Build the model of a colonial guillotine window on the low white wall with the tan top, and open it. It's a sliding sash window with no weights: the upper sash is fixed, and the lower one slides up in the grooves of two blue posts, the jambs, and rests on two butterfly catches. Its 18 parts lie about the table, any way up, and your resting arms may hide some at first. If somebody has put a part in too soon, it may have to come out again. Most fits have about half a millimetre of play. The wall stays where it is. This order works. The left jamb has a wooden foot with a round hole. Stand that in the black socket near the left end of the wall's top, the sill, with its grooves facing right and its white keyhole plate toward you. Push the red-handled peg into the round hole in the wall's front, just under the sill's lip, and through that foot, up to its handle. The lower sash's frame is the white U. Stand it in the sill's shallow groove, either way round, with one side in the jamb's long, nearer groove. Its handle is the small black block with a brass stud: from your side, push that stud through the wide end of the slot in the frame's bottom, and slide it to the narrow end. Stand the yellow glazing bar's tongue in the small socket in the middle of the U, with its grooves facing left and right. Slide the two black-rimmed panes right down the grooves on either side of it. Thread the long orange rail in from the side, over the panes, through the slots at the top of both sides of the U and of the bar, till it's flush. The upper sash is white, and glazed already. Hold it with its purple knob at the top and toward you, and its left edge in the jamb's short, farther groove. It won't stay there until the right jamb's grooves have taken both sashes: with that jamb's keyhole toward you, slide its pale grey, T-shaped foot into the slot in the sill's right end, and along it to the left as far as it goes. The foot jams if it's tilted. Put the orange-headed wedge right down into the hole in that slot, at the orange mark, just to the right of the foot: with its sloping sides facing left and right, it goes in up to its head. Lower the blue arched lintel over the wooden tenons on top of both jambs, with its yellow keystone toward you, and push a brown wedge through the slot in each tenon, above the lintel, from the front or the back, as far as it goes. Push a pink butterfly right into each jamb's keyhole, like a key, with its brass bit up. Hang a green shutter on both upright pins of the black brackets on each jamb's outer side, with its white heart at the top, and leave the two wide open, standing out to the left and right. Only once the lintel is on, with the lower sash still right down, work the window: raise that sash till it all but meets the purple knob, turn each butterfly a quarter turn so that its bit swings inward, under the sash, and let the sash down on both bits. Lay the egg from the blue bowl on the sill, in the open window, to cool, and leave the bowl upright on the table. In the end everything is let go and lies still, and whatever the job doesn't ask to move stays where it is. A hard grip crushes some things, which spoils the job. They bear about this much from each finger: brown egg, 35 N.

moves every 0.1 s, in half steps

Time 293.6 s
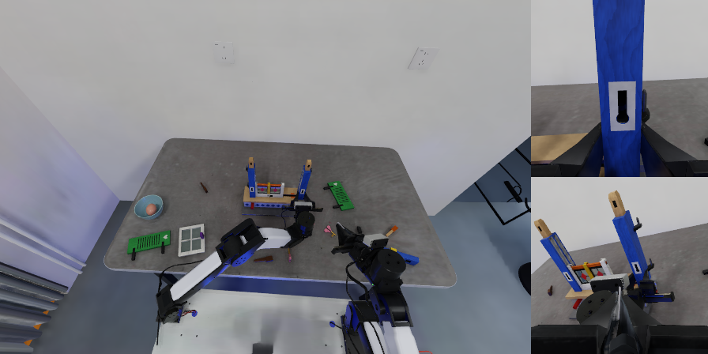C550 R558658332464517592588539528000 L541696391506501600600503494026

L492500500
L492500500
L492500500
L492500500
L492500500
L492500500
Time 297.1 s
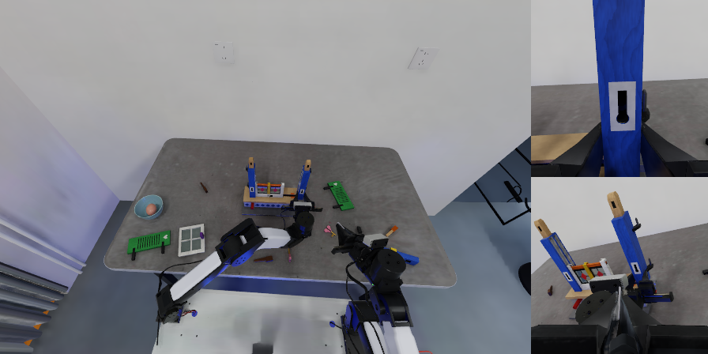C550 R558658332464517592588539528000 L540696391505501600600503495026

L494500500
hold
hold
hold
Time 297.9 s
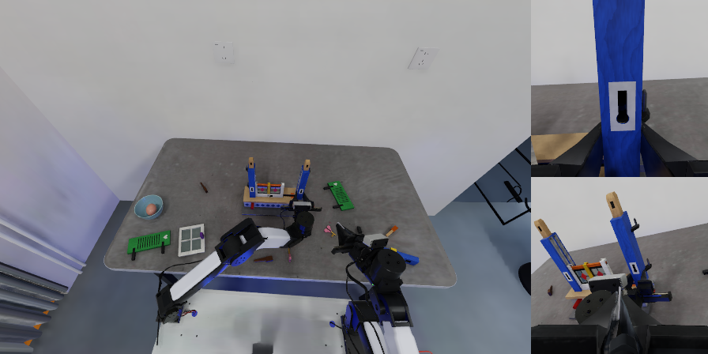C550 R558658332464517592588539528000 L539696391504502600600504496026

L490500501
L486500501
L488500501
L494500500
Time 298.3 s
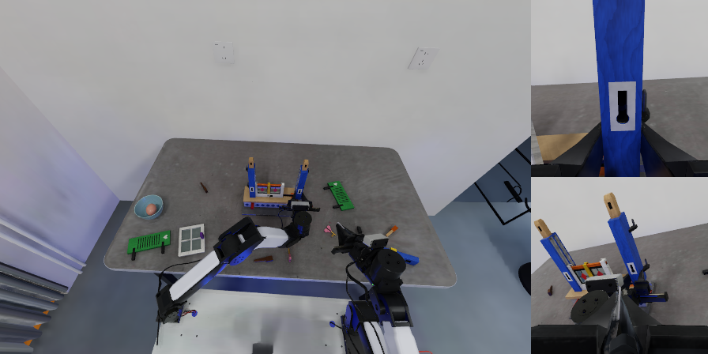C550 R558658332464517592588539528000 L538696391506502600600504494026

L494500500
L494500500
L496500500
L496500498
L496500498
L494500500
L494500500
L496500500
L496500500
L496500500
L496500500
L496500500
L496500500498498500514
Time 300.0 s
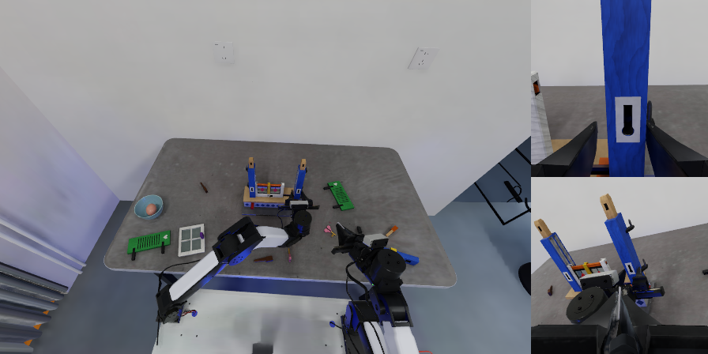C550 R558658332464517592588539528000 L536694391501501600600501499037

L512516499496508504500
L507512490498504504500
L503506478
L501502472
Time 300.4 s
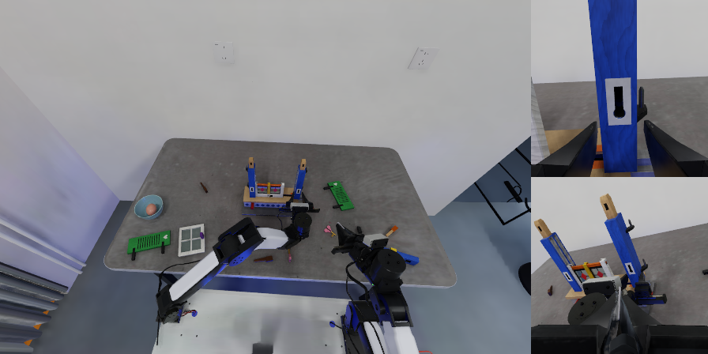C550 R558658332464517592588539528000 L537697389504503600600503495037

L499496472
L495490476
L493492480500498498500
L489494487494498498500
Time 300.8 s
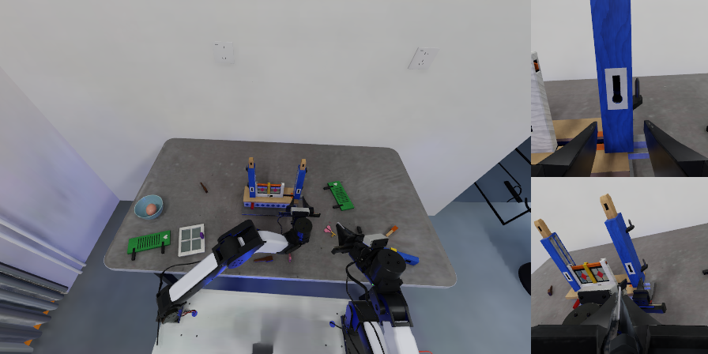C550 R558658332464517592588539528000 L537697384505503600600504495037

L484494493492498498500
L478496493488498499500
L474502493486498499500
L470502494486498497492
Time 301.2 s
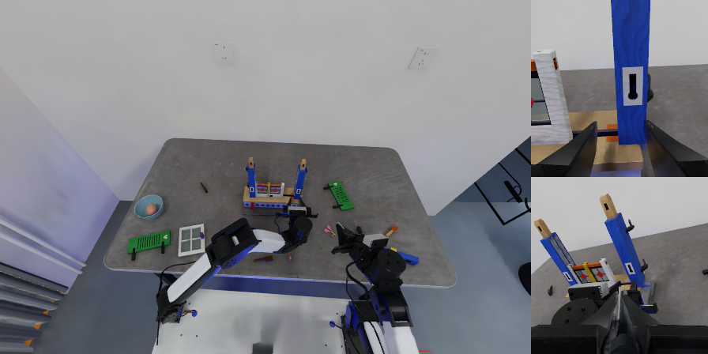C550 R558658332464517592588539528000 L533696382504511599600503496036

L470502494486498497492
L468502494484498497495
L468504492482500497500
L457506488478498497500
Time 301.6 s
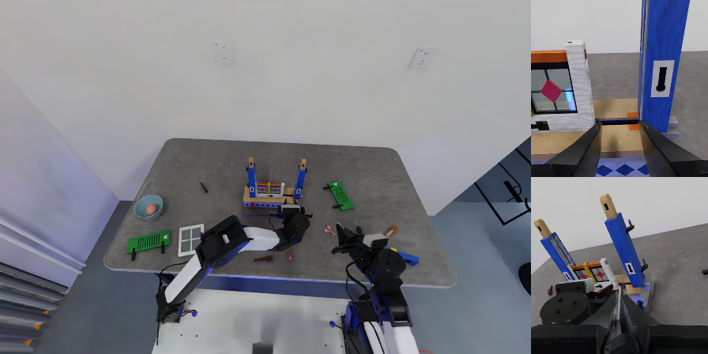C550 R558658332464517592588539528000 L527697381504522598600501496030

L447506487474498497500
L435508483468496498500
L427510482464494496500
L445510485474496497500
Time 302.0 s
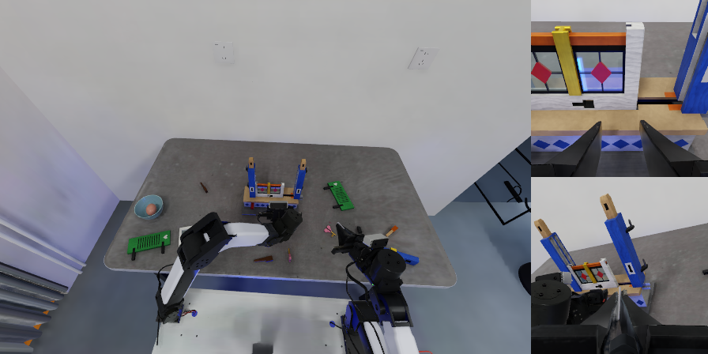C550 R558658332464517592588539528000 L516697378502538592600499498030

L445512483472496497500
L437512479468496498500
L447504485474496497500
L445506485474496497500
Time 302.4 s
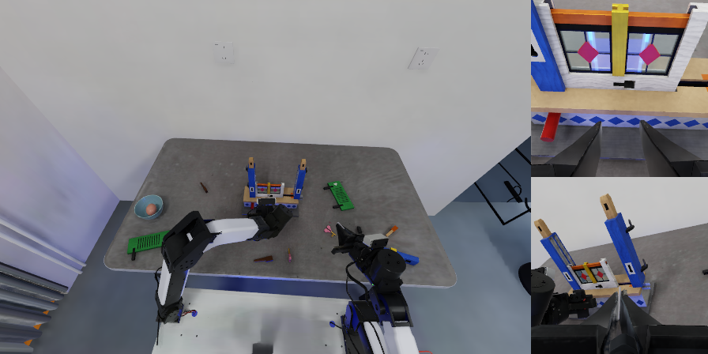C550 R558658332464517592588539528000 L505699375500556583600498501030

L437510477468496498500
L447506485474496497500
L447506483472496497500
L437508477466498498500
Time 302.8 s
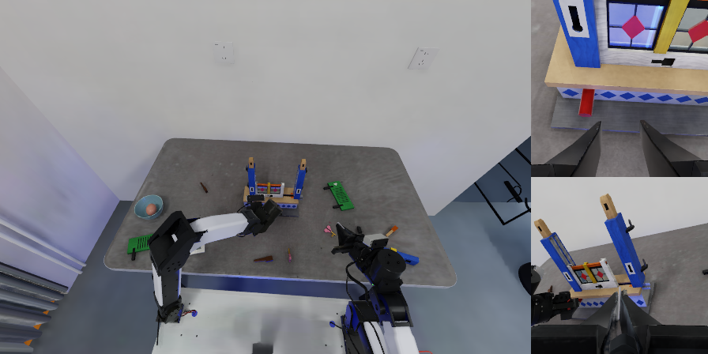C550 R558658332464517592588539528000 L494701371500571571600497504030

L447504483474496497500
L447506481474496497500
L439508475468498498500
L445502483476498499500
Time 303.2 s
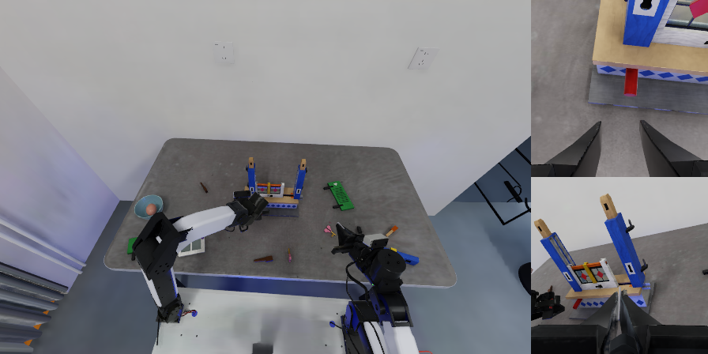C550 R558658332464517592588539528000 L483702368499583556600495508030

L447504481474498499500
L439506475468500500500
L447500483474498499500
L449500481474500499500
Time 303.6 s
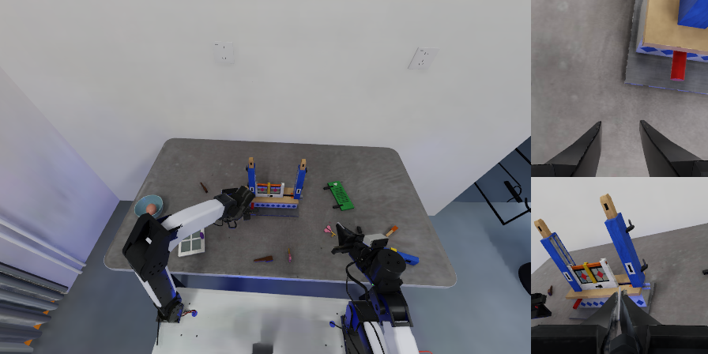C550 R558658332464517592588539528000 L473703364499591541599496511030

L441502477468500498500
L447498481474500499500
L449498479474500499500
L441500475470500498500
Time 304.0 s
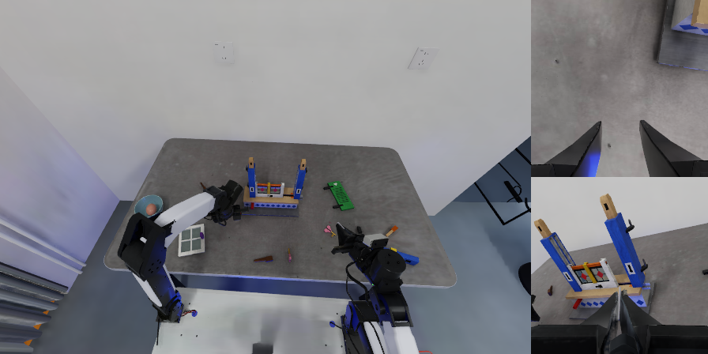C550 R558658332464517592588539528000 L463703361500597523599496514030

L447500481476500499500
L449502479472502497500
L441502475468500496500
L447500479474500499500
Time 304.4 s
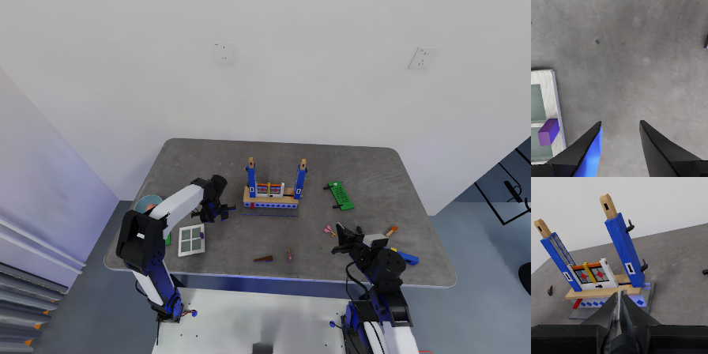C550 R558658332464517592588539528000 L452704358502600505598497518030

L455500476474502499500
L455498480474502497500
L449500479474500497500
L469498484484502499500
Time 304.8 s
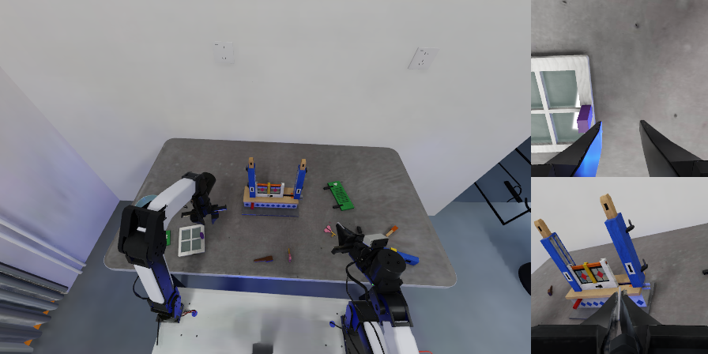C550 R558658332464517592588539528000 L443705355503599490598499519030

L477498485486502499500
L477496487488502499500
L473496487486500499500
L479496487488502499500
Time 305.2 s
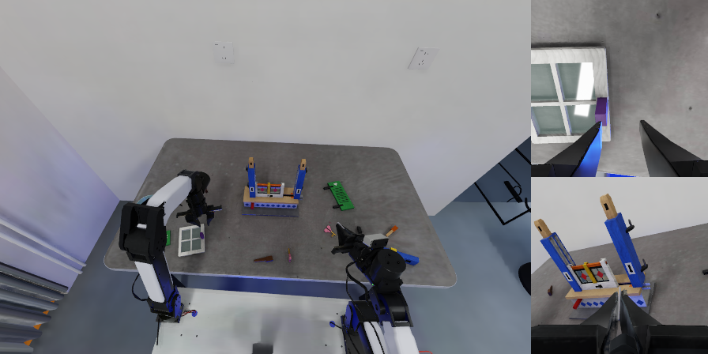C550 R558658332464517592588539528000 L440705353504598483598500520030

L483498489490502499500
L483496489492500498500
L483496491492500498500
L483496491490502499500
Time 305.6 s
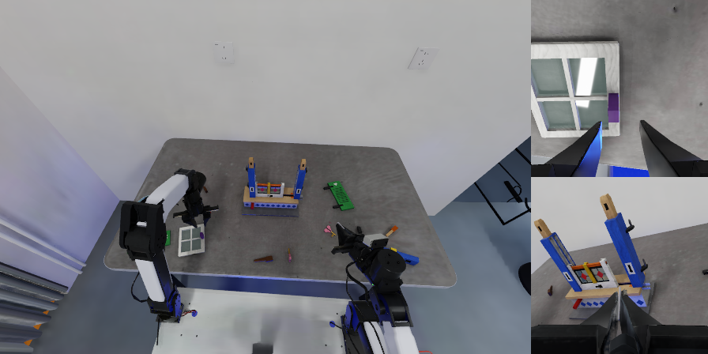C550 R558658332464517592588539528000 L436705352505597477598500520030

L489496491492502498500
L496496492
L498496494
L498496496
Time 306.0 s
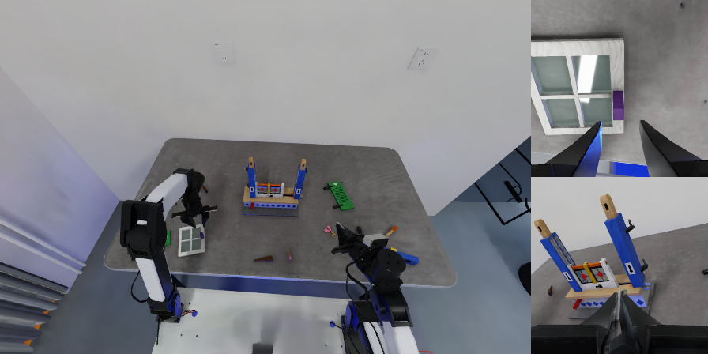C550 R558658332464517592588539528000 L436705352505597475598500520030

L498496496
L500496496
L500496498
hold
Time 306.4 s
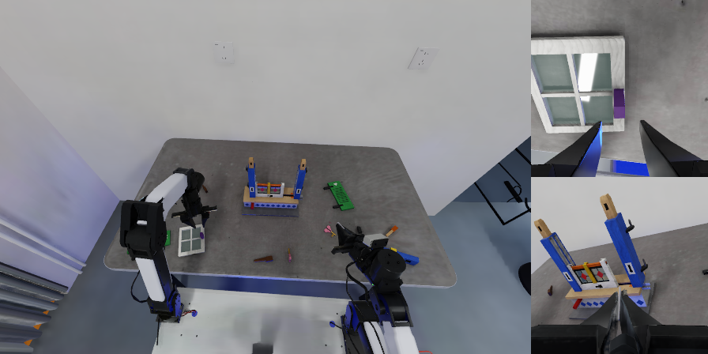C550 R558658332464517592588539528000 L436704351505596474598500520030

hold
hold
L502514496
L502530492
L503540490
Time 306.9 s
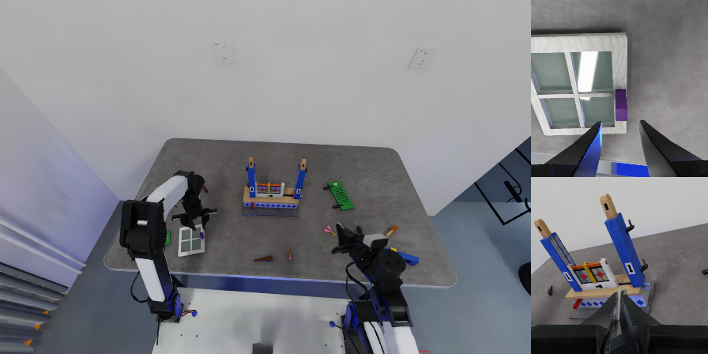C550 R558658332464517592588539528000 L435708350505596473598500520030

L504538494
L504526498
L504522500
L504522498
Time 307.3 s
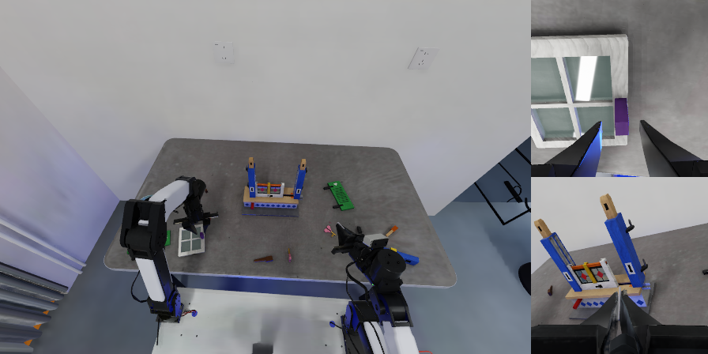C550 R558658332464517592588539528000 L436713348505596474598500519030

L504522498
L502518498
L502514500
L502514498
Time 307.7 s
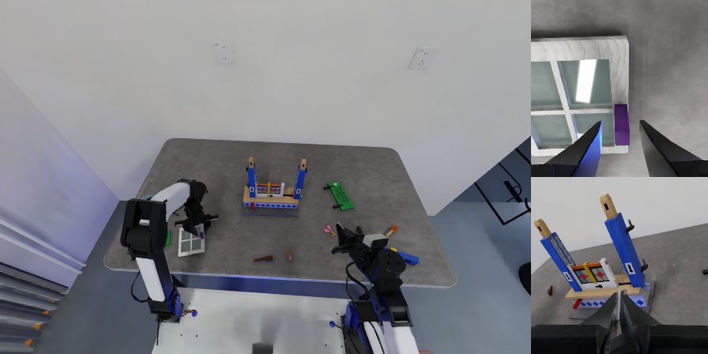C550 R558658332464517592588539528000 L436715348505596474598499519030

L502516498
L504518498
L504512498
L502506500
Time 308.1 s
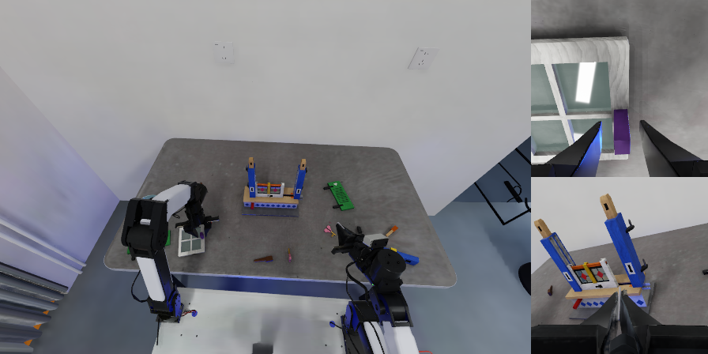C550 R558658332464517592588539528000 L436717347505596474598499519030

L502504500500500500470
L502504500500500500470
L502504500500498500484
L500504500500498500490
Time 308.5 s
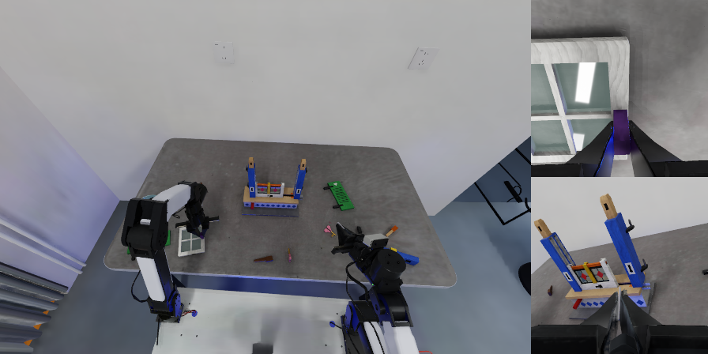C550 R558658332464517592588539528000 L436717347506596474598499519011

L500502500500500500490
L502502500500500500490
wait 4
L500480500
L500458500
L522438509510492491490
L541428516517484485490
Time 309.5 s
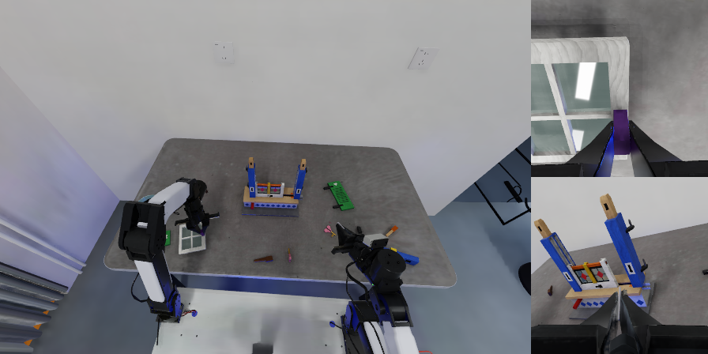C550 R558658332464517592588539528000 L439711349509597479598495522011

L557428523523480479490
L561432525525478479490
L564434529527478477490
L564434531529476476490
